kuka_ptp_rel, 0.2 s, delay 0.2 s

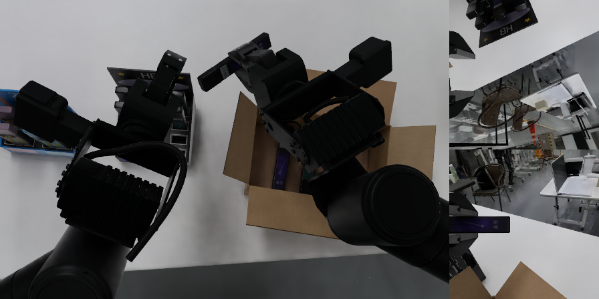R joints -55 -30 68 -100 -147 -31 -40, 591 -3 232, 66 43 -62, -55 -29 -78, 22. L joints -37 36 -55 -117 110 -34 62, 557 97 268, 82 -18 -55, 46 -39 80, 41. Camera 326 28 803, 24 -1 -97, 0 -100 0

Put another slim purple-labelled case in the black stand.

R: PTP_REL {A1 2.06, A2 2.31, A3 -1.77, A4 0.79, A5 -0.13, A6 -3.05, A7 4.01}
R: GRIP(9.9)
L: PTP_REL {A1 0.87, A2 -1.99, A3 1.00, A4 0.17, A5 -0.14, A6 -3.25, A7 -0.41}
L: GRIP(42.5)
